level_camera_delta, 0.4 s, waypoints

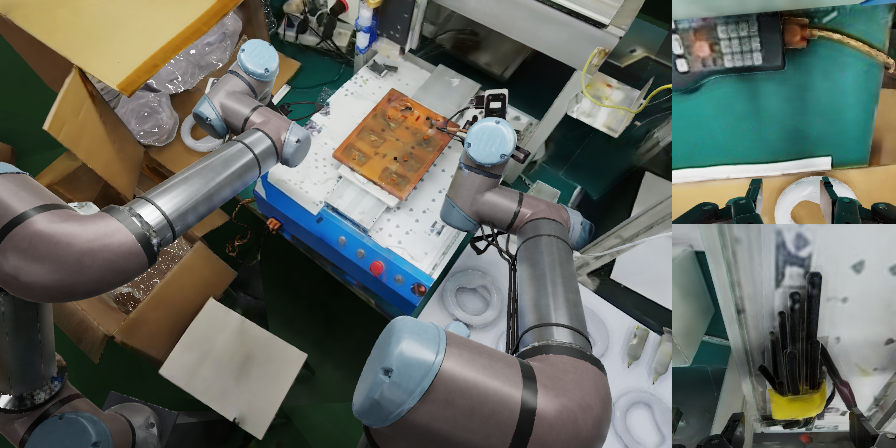R 364 776 551, 39 75 54, -81 0 59, 83. L -229 860 664, -28 93 24, -66 -1 -75, 49. Camera 994, 0 91 41, 100 0 0

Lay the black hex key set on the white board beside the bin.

R508536513500498500499 L500500500500500500499
